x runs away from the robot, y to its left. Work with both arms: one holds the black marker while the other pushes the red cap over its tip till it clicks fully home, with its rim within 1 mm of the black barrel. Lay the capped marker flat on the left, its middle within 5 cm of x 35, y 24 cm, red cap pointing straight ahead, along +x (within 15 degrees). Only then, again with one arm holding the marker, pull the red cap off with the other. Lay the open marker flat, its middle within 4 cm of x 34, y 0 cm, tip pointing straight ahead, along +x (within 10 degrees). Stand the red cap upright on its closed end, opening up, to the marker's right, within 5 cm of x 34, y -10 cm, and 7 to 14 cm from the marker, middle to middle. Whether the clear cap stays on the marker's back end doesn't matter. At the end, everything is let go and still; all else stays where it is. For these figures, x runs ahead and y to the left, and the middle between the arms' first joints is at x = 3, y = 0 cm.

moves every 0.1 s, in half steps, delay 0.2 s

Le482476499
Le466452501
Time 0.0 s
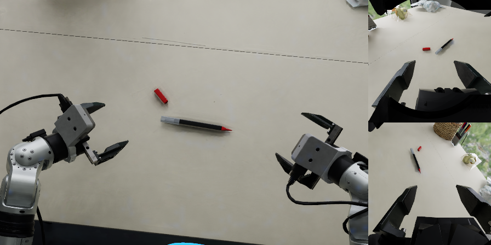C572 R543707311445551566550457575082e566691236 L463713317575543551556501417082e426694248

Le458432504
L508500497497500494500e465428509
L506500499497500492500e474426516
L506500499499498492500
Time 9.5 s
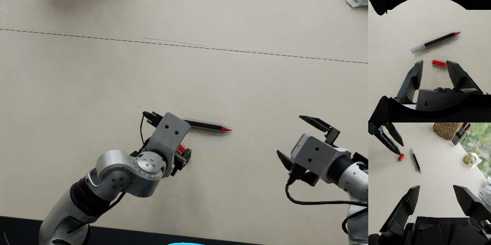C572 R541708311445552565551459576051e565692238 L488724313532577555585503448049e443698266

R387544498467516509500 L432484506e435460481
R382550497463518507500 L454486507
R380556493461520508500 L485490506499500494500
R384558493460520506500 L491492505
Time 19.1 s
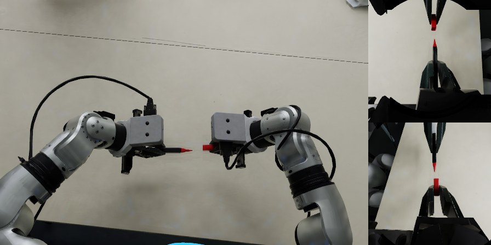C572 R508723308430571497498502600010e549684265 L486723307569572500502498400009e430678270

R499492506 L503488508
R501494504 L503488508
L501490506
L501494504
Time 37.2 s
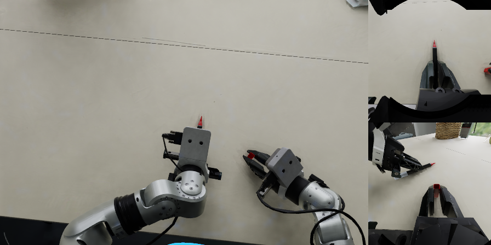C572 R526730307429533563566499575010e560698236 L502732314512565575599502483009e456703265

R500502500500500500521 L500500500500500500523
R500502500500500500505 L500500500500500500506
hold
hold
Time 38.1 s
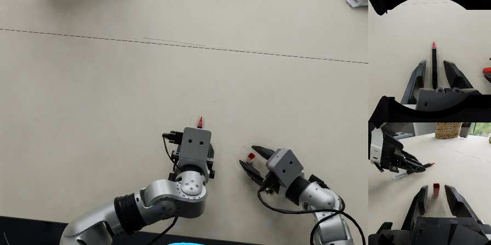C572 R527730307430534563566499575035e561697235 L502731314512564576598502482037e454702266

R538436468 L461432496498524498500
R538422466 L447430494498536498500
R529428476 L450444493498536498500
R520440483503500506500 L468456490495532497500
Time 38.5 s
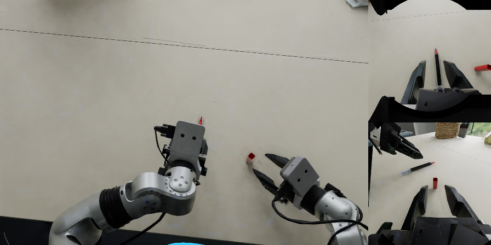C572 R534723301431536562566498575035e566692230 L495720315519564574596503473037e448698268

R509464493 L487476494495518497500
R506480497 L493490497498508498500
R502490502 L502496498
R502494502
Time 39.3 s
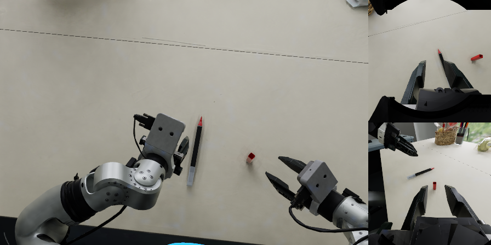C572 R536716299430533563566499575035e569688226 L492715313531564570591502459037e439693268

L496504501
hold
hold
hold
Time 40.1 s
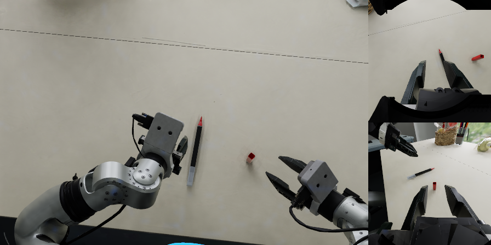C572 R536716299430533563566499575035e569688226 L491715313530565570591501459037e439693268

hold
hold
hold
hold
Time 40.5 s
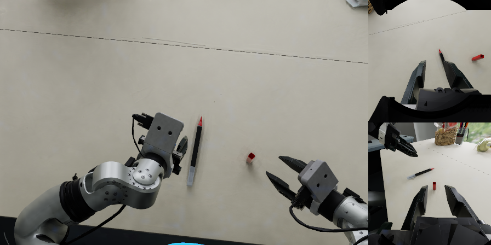C572 R537716299430533563566499575035e569688226 L491715313530565570591501459037e439693268

hold
hold
hold
hold
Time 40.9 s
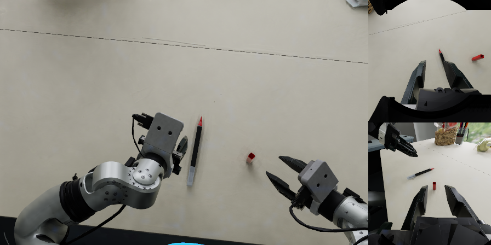C572 R537716299430533563566499575035e569688226 L491715313530565570591501459037e439693268

done
